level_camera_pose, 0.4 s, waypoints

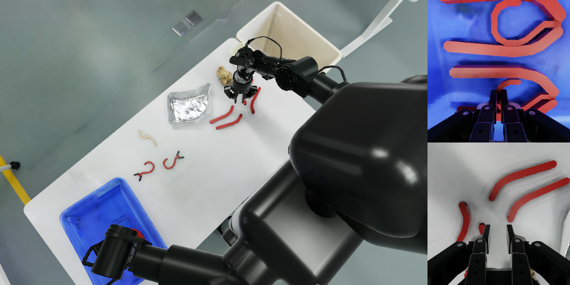R 107 1050 474, 0 99 -13, -100 0 -1, 26. L -292 1093 -116, -2 100 2, -56 -3 82, 8. Camera 1121, 0 96 26, 100 0 0
R527762369500599487400500499026 L427773221498600502444497582008

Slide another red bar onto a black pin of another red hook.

R527763368500599486400500498026 L427774221498600502444497583000
